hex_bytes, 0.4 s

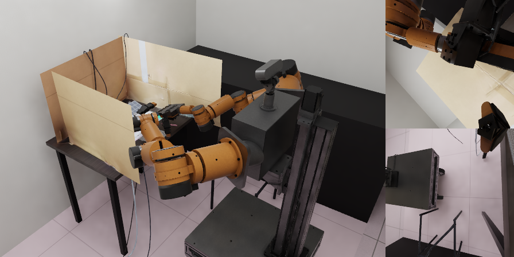R -161 1230 1774, 8 94 -32, 18 -33 -93, 150, tips -94 -45 167, -184 -206 115, -161 -230 108, -37 -90 43, -19 -109 35. L -230 1105 1793, 54 -33 77, 11 94 33, 151, tips -95 47 167, -184 208 114, -160 230 106, -37 91 41, -19 109 34. Base. Camera 1267, 0 56 83, 100 0 0

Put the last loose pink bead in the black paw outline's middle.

8008008008008008000008008008008008008008008008008008008008008008008008008008008008000008008008008008008008008008008008008008008008008BA8B0797
